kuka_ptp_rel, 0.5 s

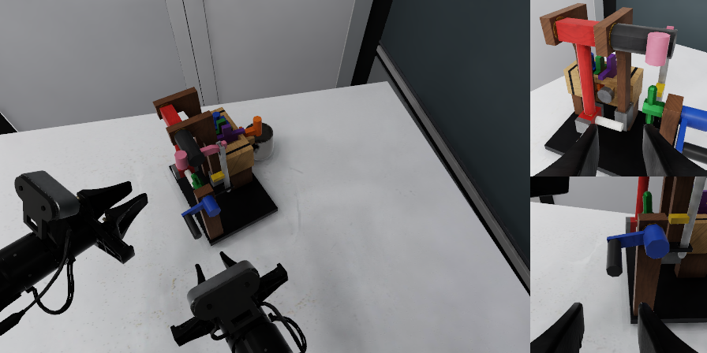R joints 71 91 -36 67 -50 -32, 261 -5 176, 88 35 -33, 37 -93 -1, 33. L joints -10 88 -41 58 -41 -50, 375 106 224, 68 -69 -25, -71 -70 -1, 30. Camera 81 -54 646, 57 -9 -81, -16 -99 0

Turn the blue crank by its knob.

R: PTP_REL {A1 -0.08, A2 -0.12, A3 0.08, A4 -0.13, A5 -0.15, A6 0.10}
R: GRIP(33.8)
L: GRIP(30.0)
